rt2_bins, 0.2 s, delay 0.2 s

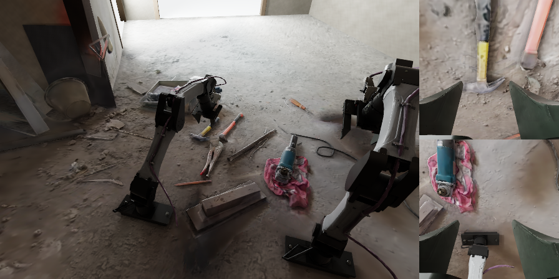R 273 -359 318, 46 0 -89, -2 -100 -1, 87. L 516 224 79, 31 -8 -95, -22 -97 1, 77. Camera -381 -52 790, 72 21 -66, 27 -96 0

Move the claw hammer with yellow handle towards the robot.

0 128 128 128 128 128 128 0 128 127 127 126 129 127 39
